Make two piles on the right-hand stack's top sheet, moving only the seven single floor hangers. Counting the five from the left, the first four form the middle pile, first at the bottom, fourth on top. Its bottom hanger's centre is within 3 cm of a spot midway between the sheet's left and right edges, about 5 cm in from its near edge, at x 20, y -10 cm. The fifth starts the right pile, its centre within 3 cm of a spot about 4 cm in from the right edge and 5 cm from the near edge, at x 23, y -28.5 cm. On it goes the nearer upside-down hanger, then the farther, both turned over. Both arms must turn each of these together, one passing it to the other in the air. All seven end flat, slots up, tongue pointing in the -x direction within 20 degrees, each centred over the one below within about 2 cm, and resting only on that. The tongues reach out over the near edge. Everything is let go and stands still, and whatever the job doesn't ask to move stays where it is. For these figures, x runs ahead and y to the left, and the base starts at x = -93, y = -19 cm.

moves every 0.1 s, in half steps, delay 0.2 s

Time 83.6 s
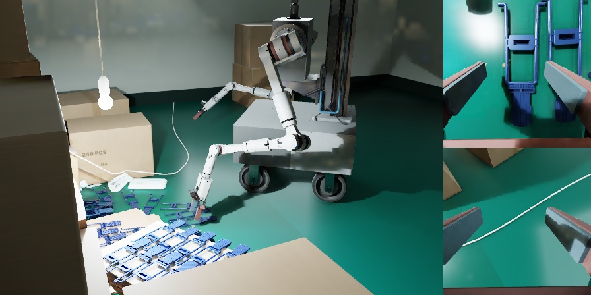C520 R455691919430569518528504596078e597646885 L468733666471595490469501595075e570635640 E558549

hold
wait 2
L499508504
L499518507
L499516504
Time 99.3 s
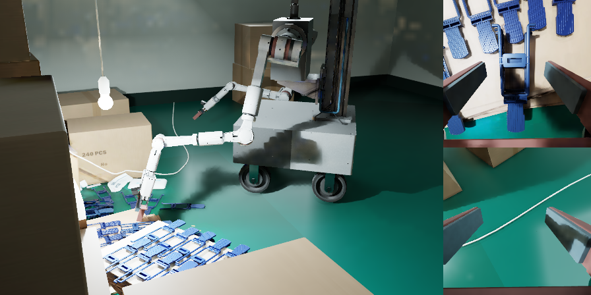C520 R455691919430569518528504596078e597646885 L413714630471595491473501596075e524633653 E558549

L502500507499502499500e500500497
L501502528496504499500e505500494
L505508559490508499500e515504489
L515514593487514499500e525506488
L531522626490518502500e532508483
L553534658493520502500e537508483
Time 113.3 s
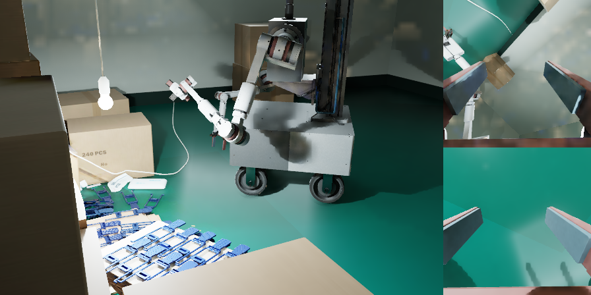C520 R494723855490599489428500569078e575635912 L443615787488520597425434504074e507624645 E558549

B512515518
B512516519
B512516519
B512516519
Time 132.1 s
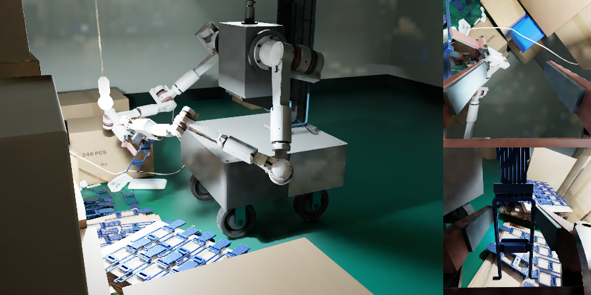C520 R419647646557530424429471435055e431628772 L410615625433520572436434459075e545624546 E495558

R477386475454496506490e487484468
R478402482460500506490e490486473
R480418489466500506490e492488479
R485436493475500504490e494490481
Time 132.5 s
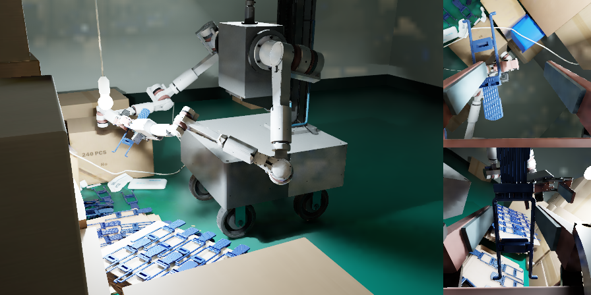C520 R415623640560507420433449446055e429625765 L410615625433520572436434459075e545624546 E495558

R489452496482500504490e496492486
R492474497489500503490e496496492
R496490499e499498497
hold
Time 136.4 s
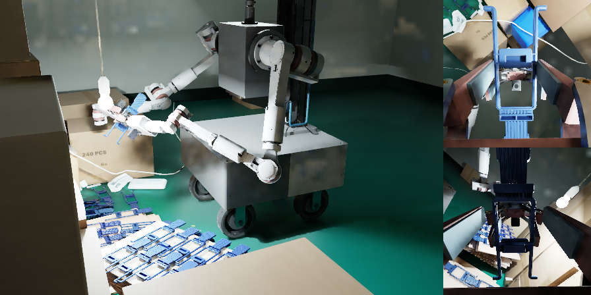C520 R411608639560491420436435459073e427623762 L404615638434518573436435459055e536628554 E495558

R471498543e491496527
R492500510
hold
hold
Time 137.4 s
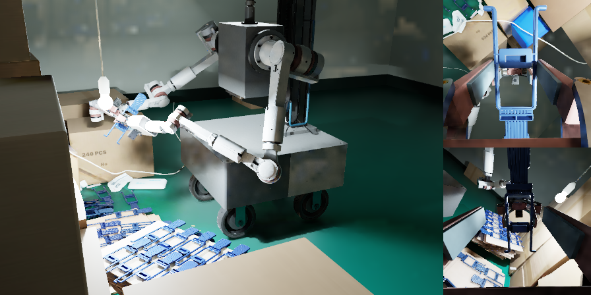C520 R404612650560498420436438454073e424622768 L404615638434518573436435459055e536628553 E495558

R508668528561506501500e506510532
R501684547566512503500e508512539
R496698568570516506500e513514544
R489702589571518507500e512512546
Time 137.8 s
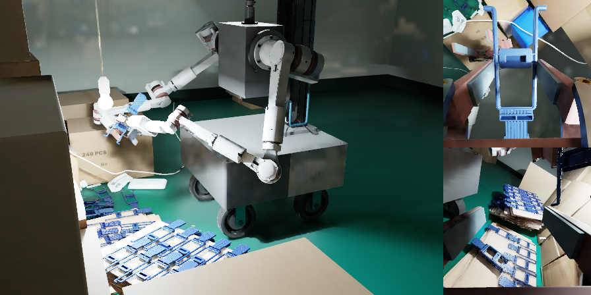C520 R406645654555532423433461436073e425624774 L404615638434518573436435459055e536628553 E495558

R480690605570522511500e511510544
R470680623566524516500e514510547
R463666635563526519500e514510547
R459646640558526522500e514508545
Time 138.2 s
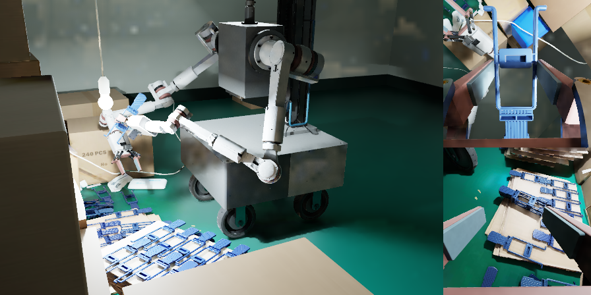C520 R402687674540572444424492435073e428626784 L404615638434518573436435459055e536628553 E495558

R460614632549522523500e512506540
R458594625543520523500e511504535
R461572609535518520500e511502531
R467554592528514518500e508502526
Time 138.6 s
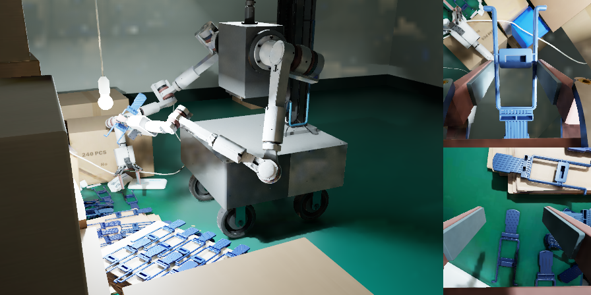C520 R392716703518595473413502450073e431628793 L404615638434518573436435459055e536628553 E495558

R477534564518510515500e508502520
R487518538510506508500e506502513
R497506514e503500505
hold
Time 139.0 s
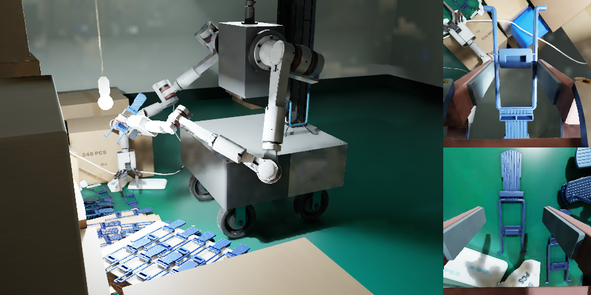C520 R386726720504599490409500459073e432628797 L404615638434518573436435459055e536628553 E495558

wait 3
R502526501e506506494
R508572503e516516482
R515580505e520518479
R513540504e511510491
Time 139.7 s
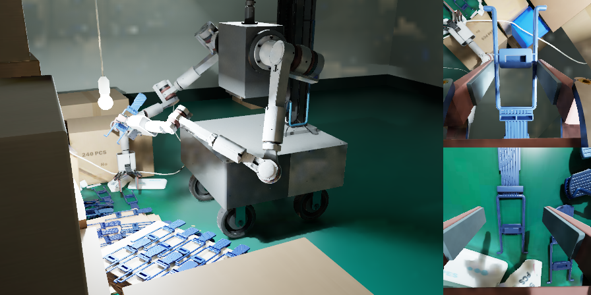C520 R385731721503599490408499460073e433629797 L404615638434518573436435459055e536628553 E495558

R504508499
hold
hold
hold
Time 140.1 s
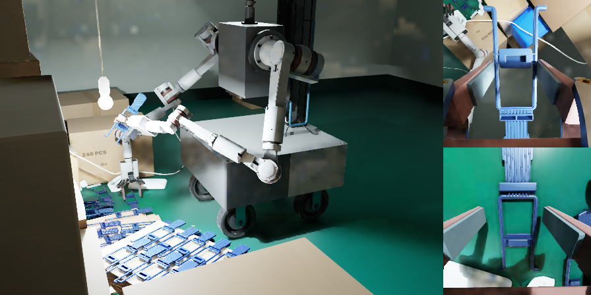C520 R388739722504599491408500460073e436631795 L404615638434518573436435459055e536628553 E495558

R497502497
R494504494
R496510494
R499516497
R500512500
R500508500
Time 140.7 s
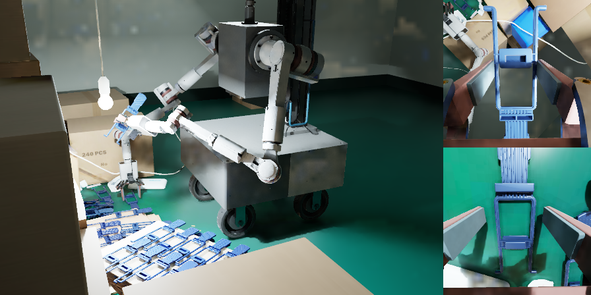C520 R387741722504600491408500460073e435631793 L404615638434518573436435459055e536628553 E495558

R501504498500500500470
R502500501500500500470
R500500500500500500479
R500500500500500500489
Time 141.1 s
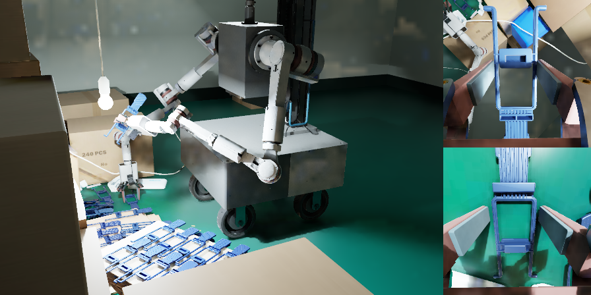C520 R386742721504600491408500460060e436632792 L404615638434518573436435459055e536628553 E495558

R501496498500500500489e508506501
R500492500500500500489e508504503
R500460500
R499428502
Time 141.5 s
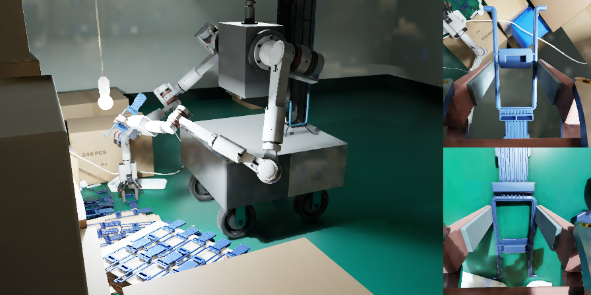C520 R386742721504600491408500460055e436632792 L404615638434518573436435459055e536628553 E495558

R497452501
R496488501
hold
hold
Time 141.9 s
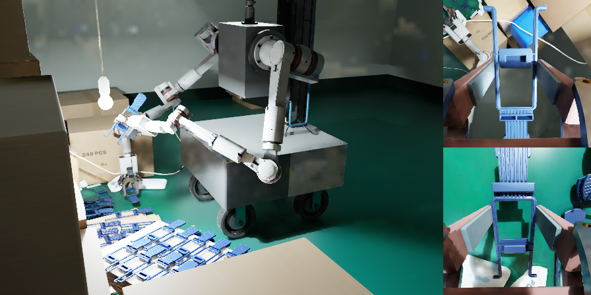C520 R387733721504599491409500460055e435631796 L404615638434518573436435459055e536628553 E495558

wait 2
R509496492496498499490e504502501
R529486470488494492490e510506501
R554472440478490484490e517512499
R573454419466486480490e527516501
R589428397455482477490e535522501
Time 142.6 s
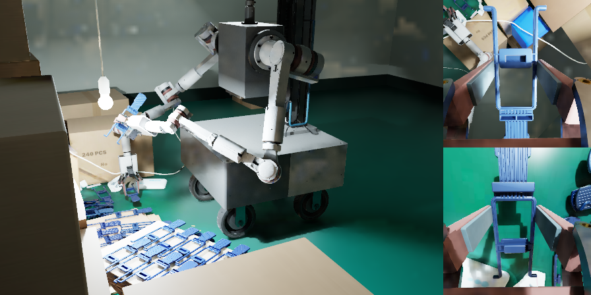C520 R390730716508598485410501457055e436631796 L404615638434518573436435459055e536628553 E495558

R592400389445480475490e542524499
R585370389436478478490e548526501
R573342402427480484490e552526503
R554318421421484490490e556524504
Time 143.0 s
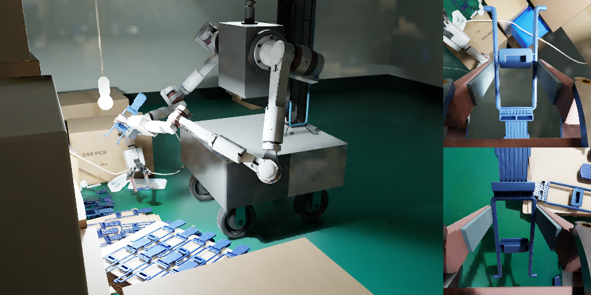C520 R407715697527587458416499445055e442635796 L404615638434518573436435459055e536628553 E495558

R534306448419486496490e556522504
R513306479420492505490e554520503
R498302506420498511490e557518506
R489316532425504515490e553516505
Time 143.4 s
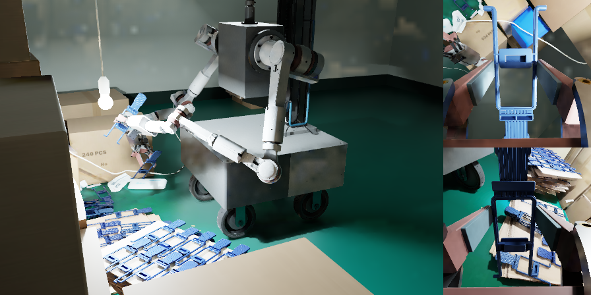C520 R419671679541542419425466443055e455641797 L404615638434518573436435459055e537628553 E495558

R481334551433508518490e549512506
R482368561444510517490e540510505
R482392561454512516490e536506506
R488426549468510513490e526504504
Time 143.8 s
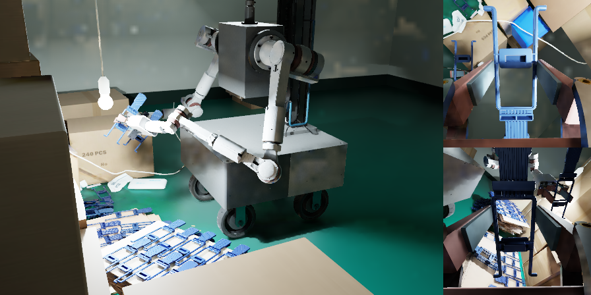C520 R417633686537499407431433473055e465644798 L404615638434518573436435459055e537628553 E495558

R494460530481506506490e514502503
R496488511495502503490e506500502
hold
hold
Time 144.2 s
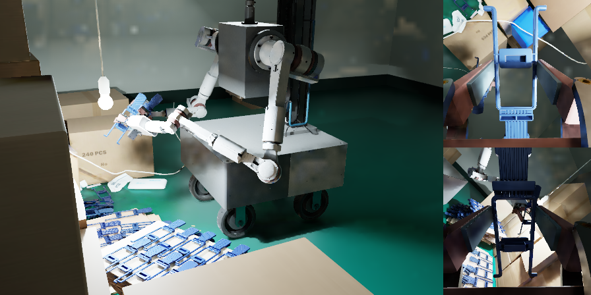C520 R415619695532482407435424492055e470645799 L404615638434518573436435459055e536628553 E495558

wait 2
B499496494
B498492488
B496488483
B495485481
B493484480
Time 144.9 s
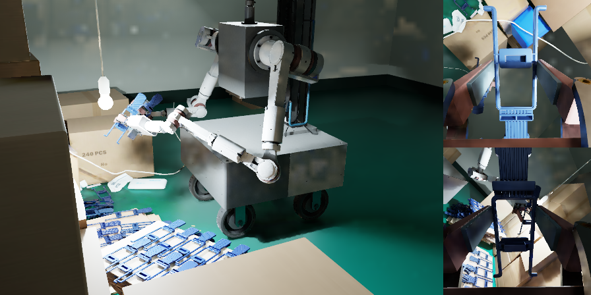C520 R415619696532482407435424493055e470645799 L403615639434518573436435459055e536628554 E495558

B493483480
B493483479
B493483479
B493483479
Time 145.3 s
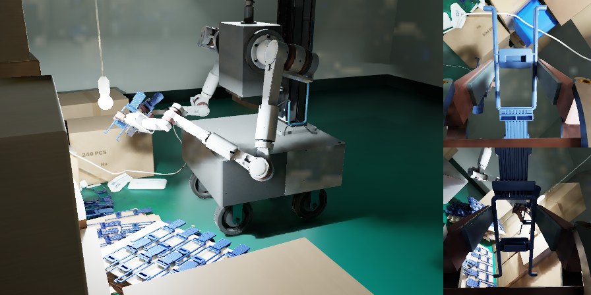C520 R414619706528482406435424495055e474645807 L401615649438518576434435462055e530628559 E495558

B493483479
B493483479
B493483479
B493483479
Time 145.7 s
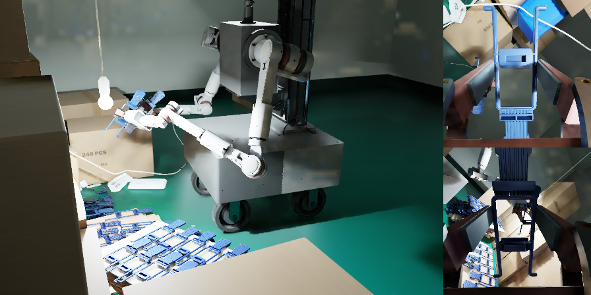C520 R414619715524482405435424498055e478645814 L399615659441518578433435464055e524628564 E495558

B493483479
B493483479
B493483479
B493483479
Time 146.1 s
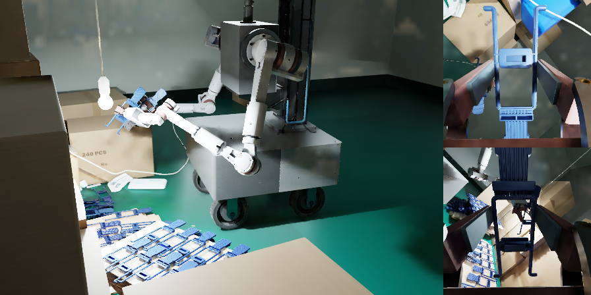C520 R415619725520482404435424500055e483645821 L397615670444518581431435467055e519628570 E495558

B492483479
B492483479
B493483479
B493483479
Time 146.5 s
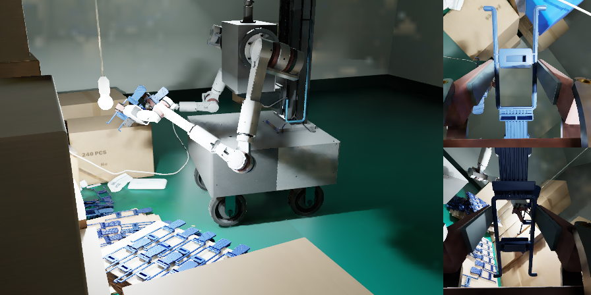C520 R416619735517482403435424503055e487645828 L396615680447518583430435469055e513628575 E495558

B493483480
B493483480
B493483479
B493483479
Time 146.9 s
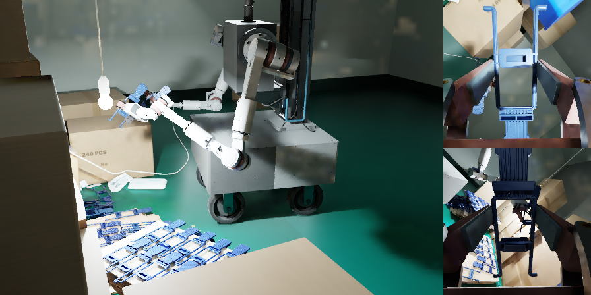C520 R417619744513482402435424505055e492645834 L395615690450518585429435472055e509628581 E495558

B493483479
B493483479
B493483479
B493483479
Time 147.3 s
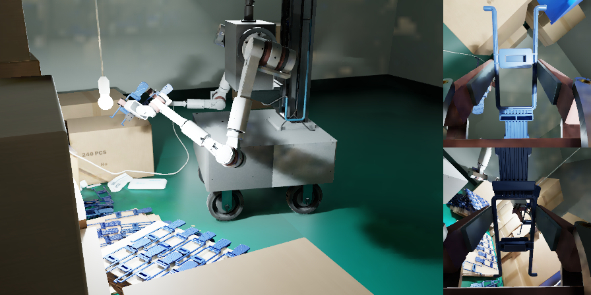C520 R419619754509482402436424508055e497645841 L395615701453518587428435475055e504628587 E495558

B493483479
B493483479
B493483479
B493483479
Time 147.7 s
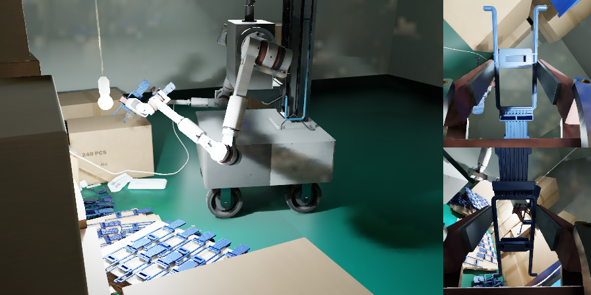C520 R421619762506482402436424510055e502645846 L395615710456518588427435477055e500628593 E495558

B493483479
B493483479
B493483479
B493483479
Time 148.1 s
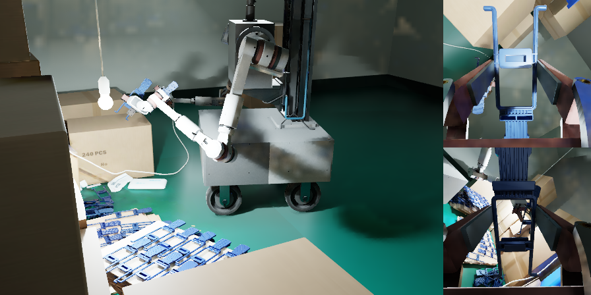C520 R424619772502482402436424513055e509645853 L395615721460518590426435481055e495628600 E495558

B495487485
B497491491
B498495495
hold
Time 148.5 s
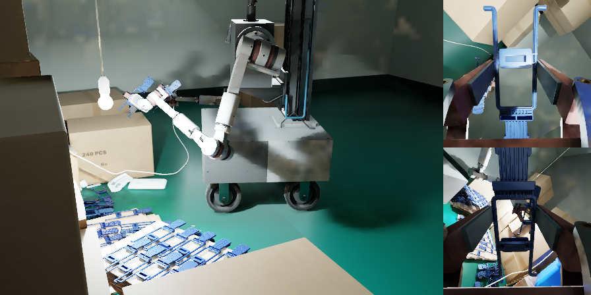C520 R426619781498482402437424515055e514645858 L396615731463518591426435483055e492628605 E495558

hold
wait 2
L496520502496500500490e498500502
L490576504478502503490e490498508
L486646502458508507490e478496515
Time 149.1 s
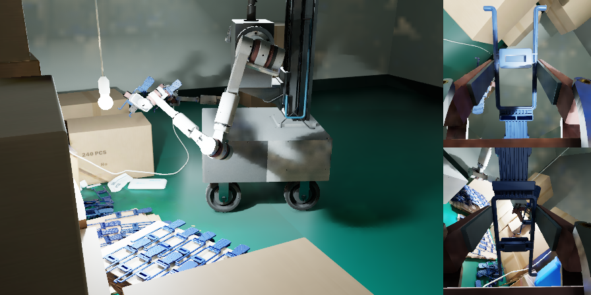C520 R427619782497482402437424515055e515645860 L396615733464518591426435484055e491628607 E495558

L484706491440514510490e469492521
L485746463424518511490e461488525
L492762428412524513490e457486530
L494754390404530513490e453482532
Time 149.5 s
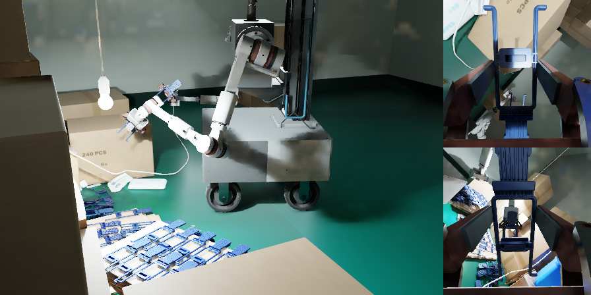C520 R427619782497482402437424515055e515645860 L393653730468550581430431515055e486626610 E495558

L491726352402534511490e453480534
L482680329406534511490e457480531
L480626329416532509490e463482527
L475578343426528509490e469482523
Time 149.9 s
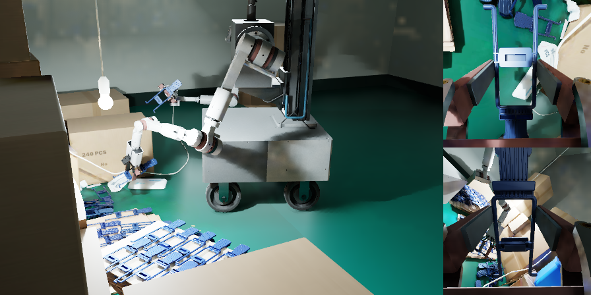C520 R427619782497482402437424515055e515645860 L391704703475590535446457573055e477623616 E495558

L474540375442520506490e477486519
L481516425468512503490e486492510
L491504474488506500490e494496504
L498502496
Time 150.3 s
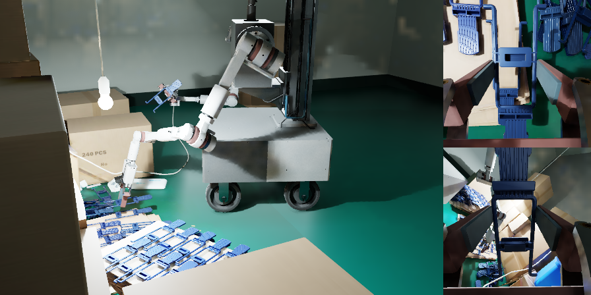C520 R427619782497482402437424515055e515645860 L386720672473596492463497593055e471620621 E495558

hold
hold
hold
L508522492
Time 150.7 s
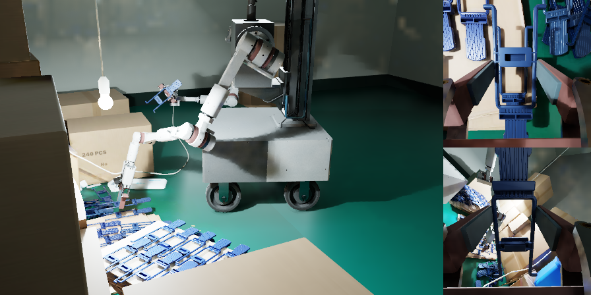C520 R427619782497482402437424515055e515645860 L386721670473596489464500593055e471620622 E495558

L516542485
L512530490e534534509
L506518496e537538519
L504520502
L502516502
